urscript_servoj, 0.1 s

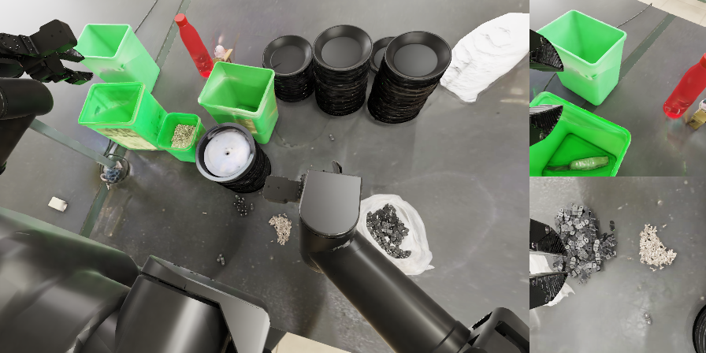R joints 6 -74 33 -140 28 51 68, 248 -314 159, 1 -1 -100, 100 9 1, 18. L joints -4 47 -9 -131 -72 68 -92, 436 417 338, 53 23 -82, -64 -53 -56, 38. Camera 108 -324 857, 27 26 -93, 30 -94 -18
servoj([0.1100, -1.2945, 0.5700, -2.4366, 0.4860, 0.8947, 1.1861]) # right
rq_move(212) # right
servoj([-0.0697, 0.8244, -0.1626, -2.2900, -1.2647, 1.1853, -1.6096]) # left
rq_move(162) # left

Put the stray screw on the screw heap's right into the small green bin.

servoj([0.0336, -1.1216, 0.7542, -2.3544, 0.6860, 0.8889, 1.2434]) # right
rq_move(211) # right
rq_move(161) # left
